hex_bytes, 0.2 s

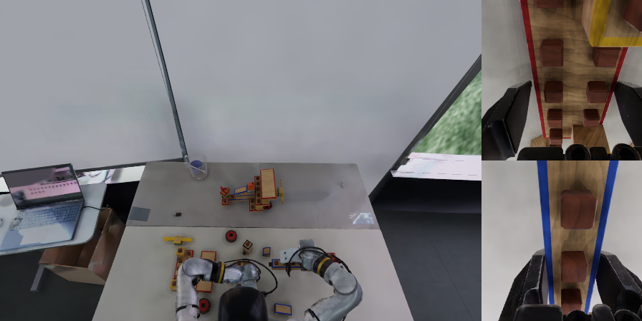R 234 1010 334, 14 99 1, 1 -1 100, 31. L 5 1053 283, -3 99 12, -98 0 -21, 63. Camera 1086, -1 76 65, 100 2 0

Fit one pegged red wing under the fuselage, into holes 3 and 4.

800800800800800800FFF7EE8037EB80B7F1809B96
